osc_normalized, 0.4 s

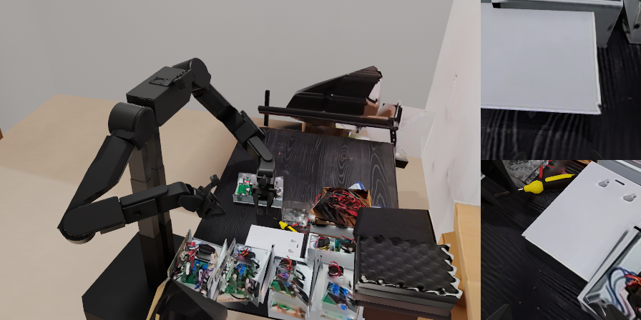R 417 -184 238, 55 56 -62, 71 -70 0, 49. L 497 19 87, 21 -86 -46, -97 -23 -1, 34. Base. Camera 931 -1243 1244, -32 76 -56, 92 38 0

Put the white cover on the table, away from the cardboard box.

[0.000, 0.000, 0.000, 0.000, 0.000, 0.000, -0.01, -0.128, -0.178, -0.209, 0.163, 0.035, -0.140, 0.30, 0.000, 0.000, 0.000]
